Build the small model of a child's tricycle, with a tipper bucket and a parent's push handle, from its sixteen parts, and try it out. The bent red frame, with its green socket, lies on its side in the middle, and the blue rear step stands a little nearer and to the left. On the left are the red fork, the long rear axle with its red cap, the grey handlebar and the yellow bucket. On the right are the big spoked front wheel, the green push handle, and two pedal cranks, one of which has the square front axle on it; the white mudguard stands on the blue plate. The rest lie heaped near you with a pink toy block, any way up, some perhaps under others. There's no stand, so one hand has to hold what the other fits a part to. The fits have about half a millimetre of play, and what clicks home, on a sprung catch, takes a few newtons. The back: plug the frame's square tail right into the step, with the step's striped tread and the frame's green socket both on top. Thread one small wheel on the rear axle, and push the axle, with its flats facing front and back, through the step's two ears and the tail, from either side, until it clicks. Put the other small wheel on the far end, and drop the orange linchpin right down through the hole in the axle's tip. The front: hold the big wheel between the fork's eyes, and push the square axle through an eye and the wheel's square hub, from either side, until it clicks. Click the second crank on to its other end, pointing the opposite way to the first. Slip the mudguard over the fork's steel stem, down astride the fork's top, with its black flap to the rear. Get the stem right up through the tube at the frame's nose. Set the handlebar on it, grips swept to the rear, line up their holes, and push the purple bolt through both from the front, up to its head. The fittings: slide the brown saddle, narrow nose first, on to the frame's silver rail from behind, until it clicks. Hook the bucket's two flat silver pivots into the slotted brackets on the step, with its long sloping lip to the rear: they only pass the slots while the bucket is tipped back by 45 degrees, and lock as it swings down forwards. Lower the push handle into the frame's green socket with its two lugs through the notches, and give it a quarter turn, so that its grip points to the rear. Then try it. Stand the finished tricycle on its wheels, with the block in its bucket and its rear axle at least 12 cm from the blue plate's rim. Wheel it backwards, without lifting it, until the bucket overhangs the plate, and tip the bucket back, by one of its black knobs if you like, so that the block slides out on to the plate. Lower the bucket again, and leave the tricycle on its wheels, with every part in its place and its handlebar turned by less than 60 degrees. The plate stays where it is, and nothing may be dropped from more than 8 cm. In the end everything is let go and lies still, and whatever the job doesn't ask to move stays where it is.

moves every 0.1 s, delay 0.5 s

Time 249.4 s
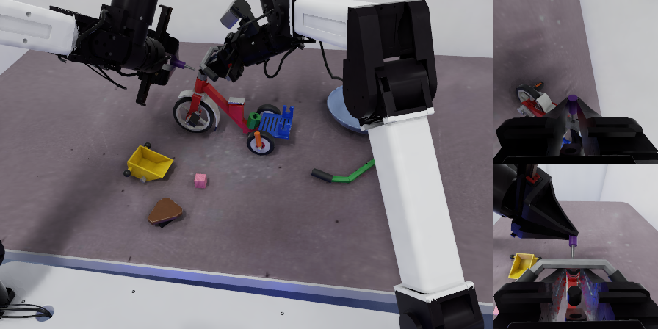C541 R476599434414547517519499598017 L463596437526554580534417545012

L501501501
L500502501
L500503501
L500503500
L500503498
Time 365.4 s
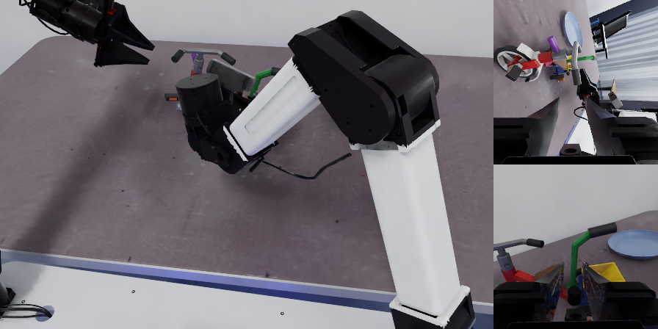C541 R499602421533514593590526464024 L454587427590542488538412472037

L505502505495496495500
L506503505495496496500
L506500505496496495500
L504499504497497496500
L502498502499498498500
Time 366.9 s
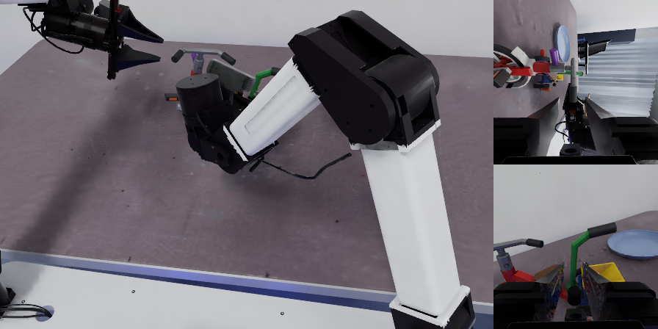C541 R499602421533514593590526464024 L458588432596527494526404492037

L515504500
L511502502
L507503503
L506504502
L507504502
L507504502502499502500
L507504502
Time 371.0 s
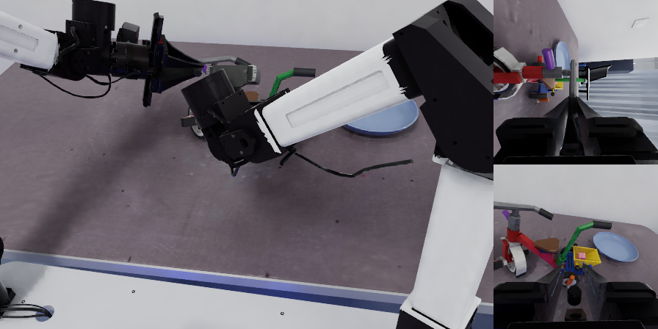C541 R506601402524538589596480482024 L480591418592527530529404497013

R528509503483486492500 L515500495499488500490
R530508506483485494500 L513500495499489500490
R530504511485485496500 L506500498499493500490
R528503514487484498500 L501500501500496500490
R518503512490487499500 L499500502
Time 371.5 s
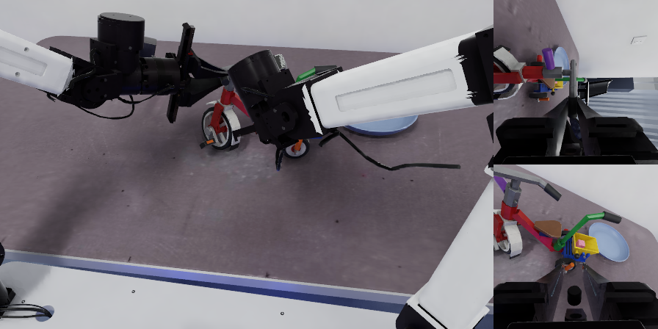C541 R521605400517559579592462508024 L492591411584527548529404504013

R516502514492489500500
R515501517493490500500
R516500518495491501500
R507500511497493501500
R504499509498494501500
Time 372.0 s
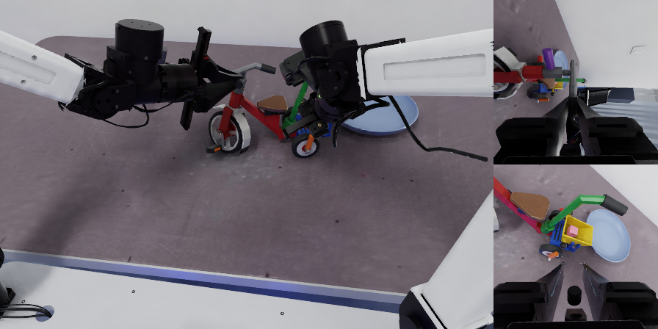C541 R536607405509574567587462530024 L495591410580527553528404506013

R505499510498495501500
R506499511498496501500
R504499509498496502500
R502498508499496502500
R502498507499496502500
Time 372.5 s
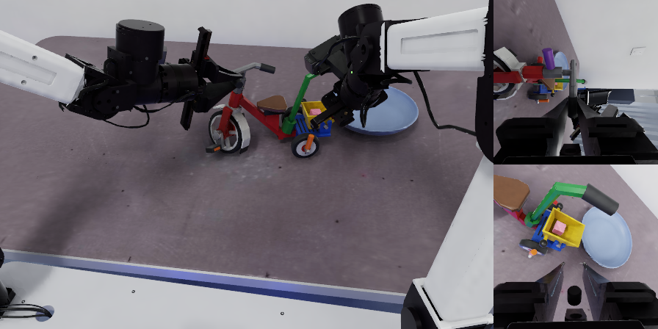C541 R542608411503580560584465542024 L495591410580527554528404506013

R501498507499497501500
R502499507499497501500
R501499506500497501500
R499499503
R497498502
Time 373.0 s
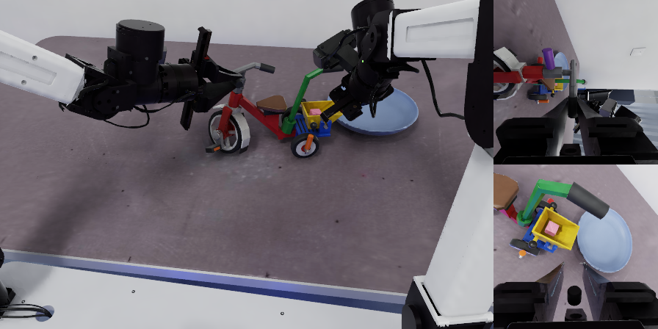C541 R546608415500582557582467547024 L495591410579527554528404506013

R496497502
R496497502
R497497502
R498498502
R499499501
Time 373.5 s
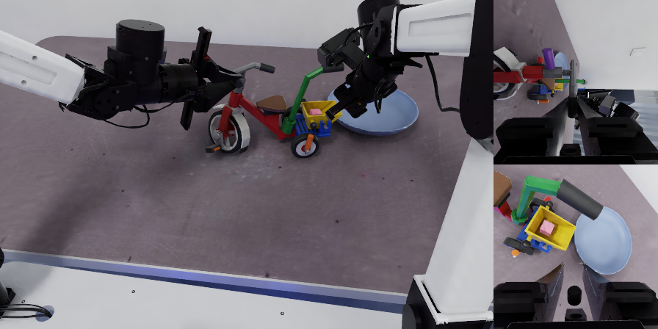C541 R548609416499583556581468548024 L495591410579527554528404506013

R499499501
hold
hold
R498507502500505500500 L506501498501494500490
R496515503499511500500 L512503496502488500490
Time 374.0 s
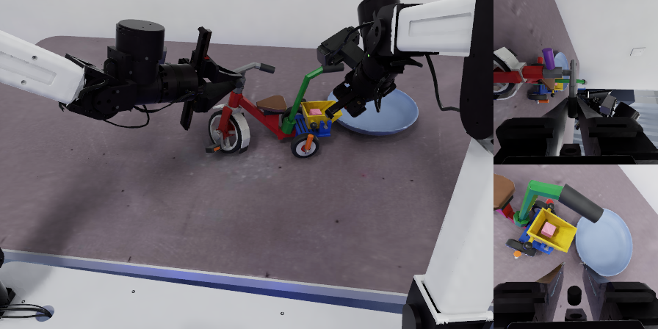C541 R547608416498582557581469549024 L494591410579527554529404506013

R498513501499509500500 L516502496503483500490
R501507499499505500500 L516502497503481500490
R503502500 L517502499502481500490
R503501500 L519502499502482500490
R503501500 L520501500501484500490
R503502499 L522501499500487500490
R502501499 L514501500500493500490
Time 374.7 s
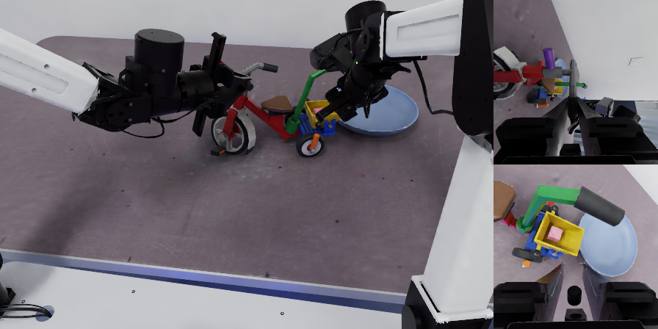C541 R545612417501583556585469544024 L500591408568525569528404508013

L513501500500494500490
L514501501500492500490
L515501500500493500490
L510501500500496500490
L507502501501493500490
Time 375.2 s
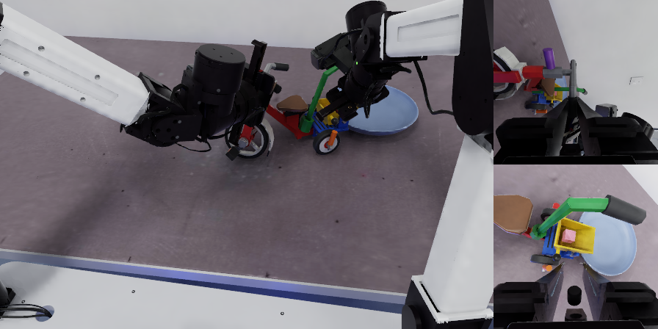C541 R546612417502583556585469543024 L510591407551524582527404511013

L506502503502490501490
L506502503502489501490
L505502501501492501490
L505502502501491501490
L505502503502489501490
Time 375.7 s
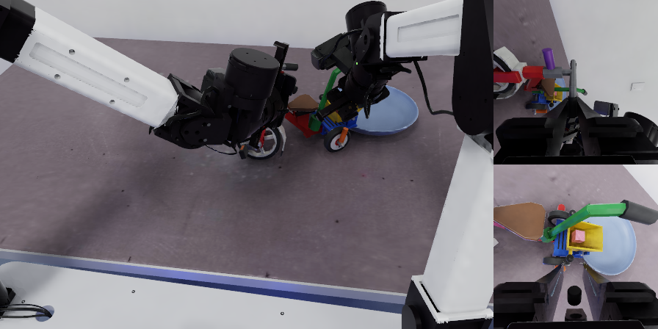C541 R546612417502583556585469542024 L516591408542523588525404513013

L505502503502490501490
L503502502501494501490
L500502502
hold
hold
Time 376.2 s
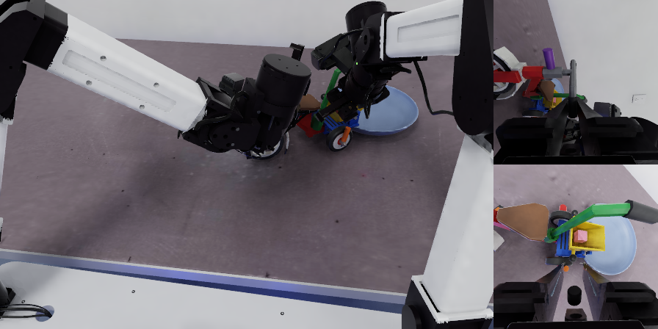C541 R546612417502583556585469542024 L519592408527521594525404514013

hold
hold
hold
hold
hold
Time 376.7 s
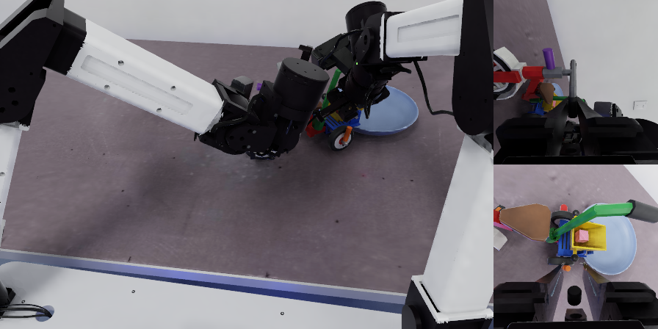C541 R546612417502583556585469542024 L519592408523520595525404515013

hold
R501507505
R501512508500501499500
R501514510
R501509508
R500507508
R500506507
R499506507
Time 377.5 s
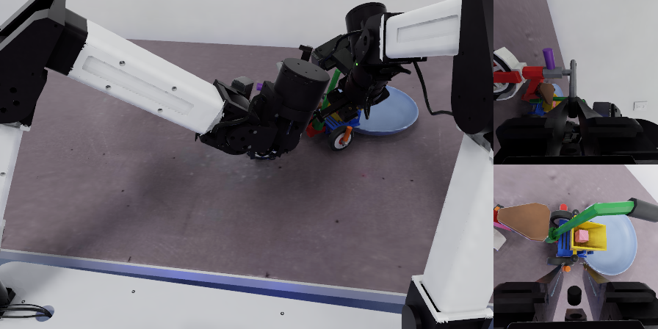C541 R546614418503583555585469542024 L519592408522520595525404515013

R499505507
R499505507
R499504507
R500501506
R500500504
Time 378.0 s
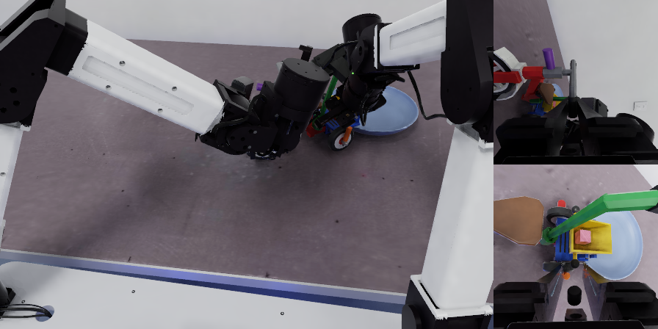C541 R547619420504583555585469542024 L519592408522520595525404515013

R499500502
R499500502
R499500502
hold
hold
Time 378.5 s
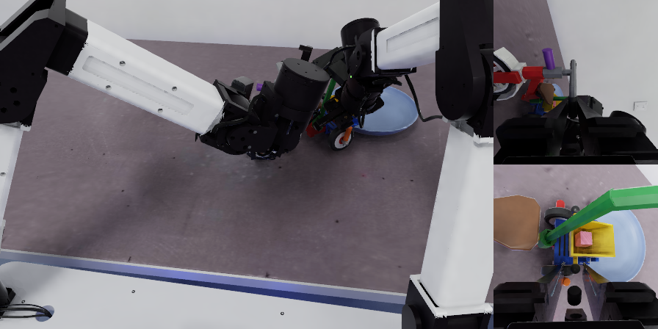C541 R547620422504583556586469541025 L519592409522520595525404515013

hold
R501496502501500501492
R503493502501500501492
R505492502500500501495
R505492501
R507493502
R508494502
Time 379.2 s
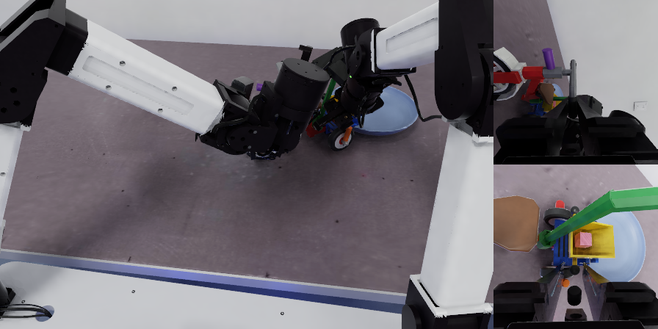C541 R547620423504583556585468541022 L519592409522520595525404515013

R508496502
R506499501
R505500501
R505500501
R505500502
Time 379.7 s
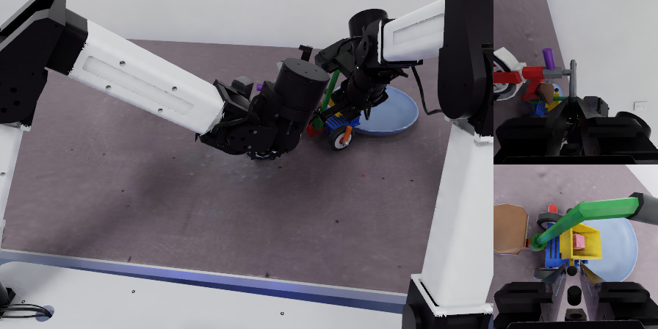C541 R550616424503582557586468541017 L519592409522520595525404515013

R505501501
R502501500
hold
R499501499
R498501499
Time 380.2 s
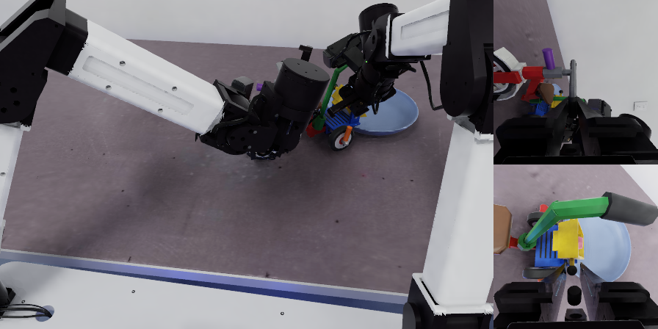C541 R553616426504582557586468540017 L519592409522520595525404515013

R499501498
hold
hold
hold
hold
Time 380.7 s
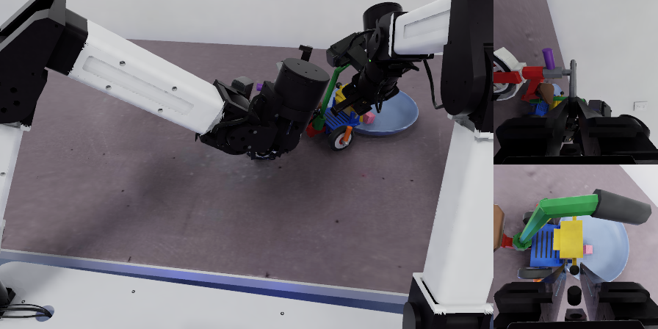C541 R554616426503583556586469541017 L519592409522520595525404515013

hold
R495501497500500499500
R491501495
R489502495
R489503496
R492504497
R494504499
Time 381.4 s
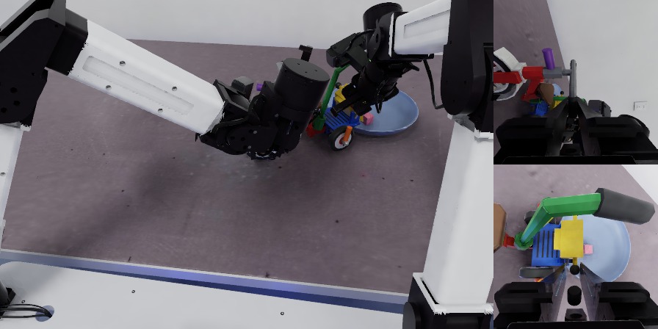C541 R553616425503583556586469542017 L519592409522520595525404515013

R496503500
R497504500
R497506500
R497506500
R498504500
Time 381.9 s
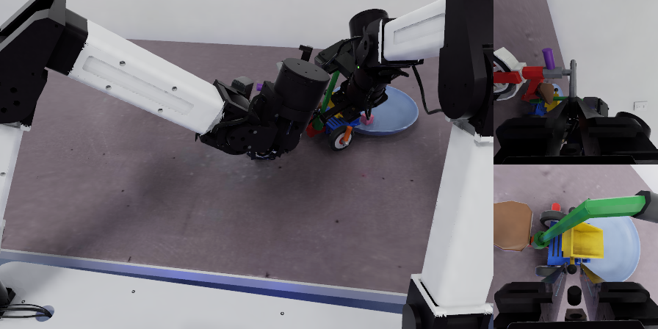C541 R548618423502583555585469543017 L519592409522520595525404515013

R500503501
hold
hold
hold
hold
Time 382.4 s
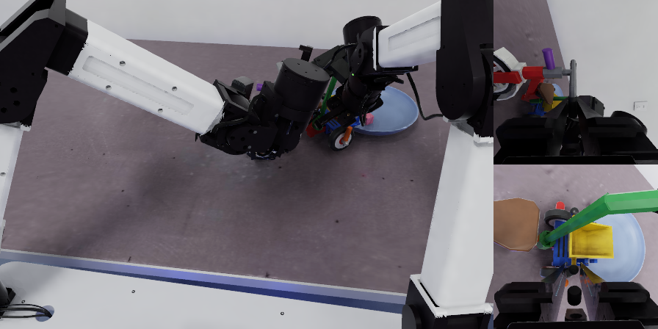C541 R547620422502583556585469542017 L519592409522520595525404515013

hold
R500500500500501500505 L500500500500500500516
R500500500500500500505 L500500500500500500516
L500500500500500500512
L500498500
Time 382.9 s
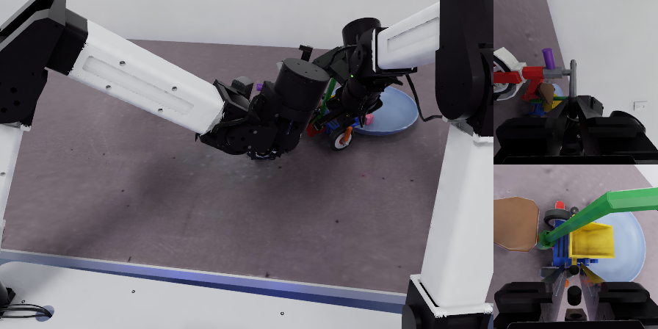C541 R547620423503583556585469541017 L519592409522520595525404515013

L500497500
L500498500
L500498500
L500498500
hold
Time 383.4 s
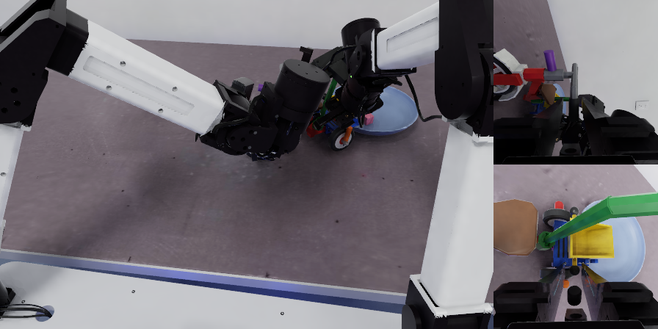C541 R547620423503583556586469541021 L520593408523521595526405515027

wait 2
R499490493 L498497490
R499483488 L496496483
R499480486 L495495480
R500489490 L497497488
R501493491 L496499491
R501492491 L495499491
R500490492 L496498490
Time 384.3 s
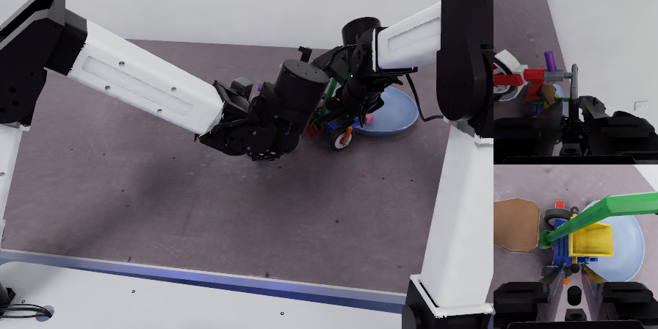C541 R546617421503582557585468541021 L519592406522520595525404515027

R500491493 L497498491
R500493494 L497499492
R501493495 L497499494
R501492495 L497499493
R500492495 L497499493
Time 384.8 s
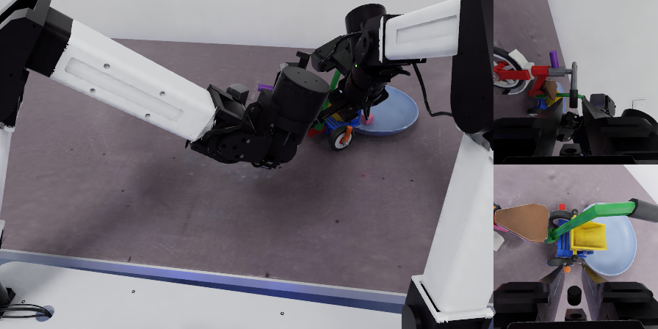C541 R546612417503582557585468542021 L518591401522520595525404514027

R501494497 L498499495
R501496499 L498499498
R500497500
R500497500
R501497500
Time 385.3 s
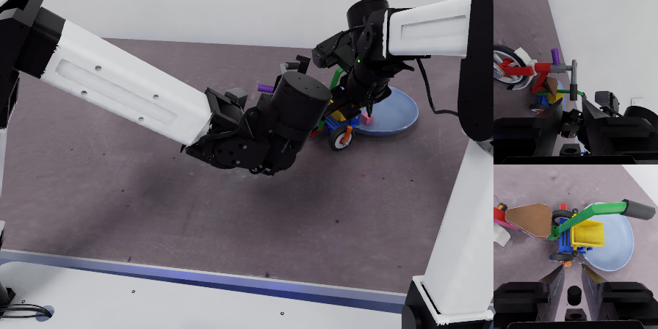C541 R546609415503583556585469542021 L517590397523520595525404514027

R501497500
R500497500
hold
hold
hold
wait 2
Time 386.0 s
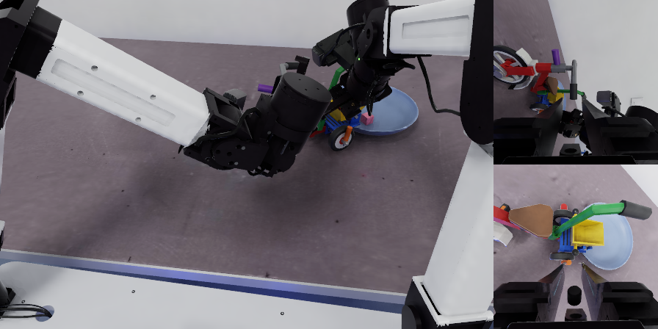C541 R546608414503583556585469542021 L517590397523520595525404514027

hold
hold
hold
hold
hold
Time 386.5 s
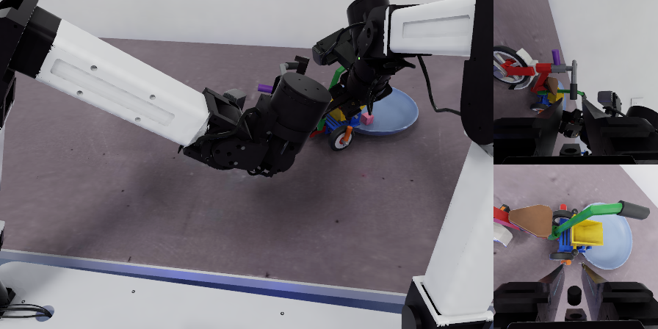C541 R546608414503583556585469542021 L517590397522520595525404515027

hold
hold
hold
hold
hold
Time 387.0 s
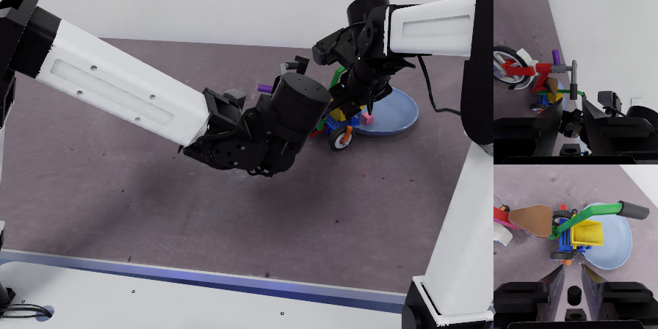C541 R546608414503583556585469541021 L517590397522520595525404515027

done
